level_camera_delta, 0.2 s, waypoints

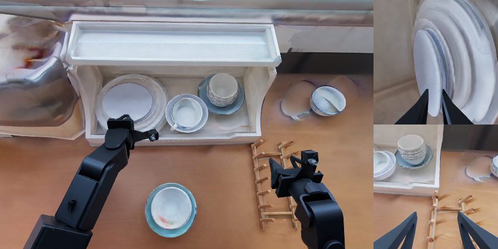R 289 605 149, -10 57 81, 99 0 12, 57. L -157 685 297, -2 57 82, 2 82 -57, 17. Camera 782, 5 92 38, 100 -5 0

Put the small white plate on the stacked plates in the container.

R500500500500500500501 L500504494491500500501
